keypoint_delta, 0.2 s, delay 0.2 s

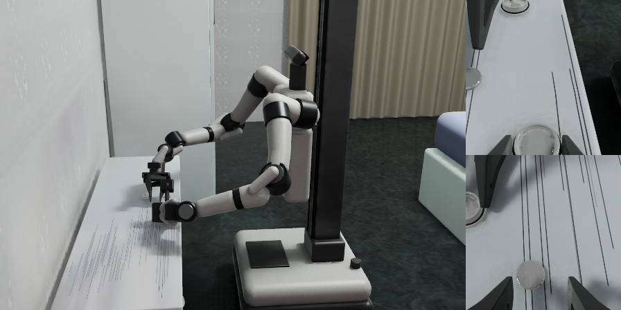R -279 796 1721, 2 67 -74, -100 -1 -3, 31. L -220 814 1645, -3 45 89, 100 0 3, 28. Base. Camera 826, 0 34 94, 100 0 0

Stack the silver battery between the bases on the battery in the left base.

R501503499503500499494500499 L500500500495500500504500500 B500500500
